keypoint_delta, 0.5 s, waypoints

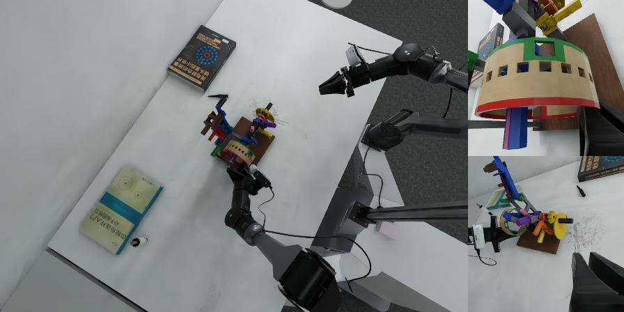R 280 673 400, -85 52 -10, 18 46 87, 12. L 36 815 180, 9 54 84, 62 62 -47, 4. Camera 876, 0 97 26, 100 0 0

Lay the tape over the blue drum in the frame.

R500500500499498497501502505 L502501511494499501500505497
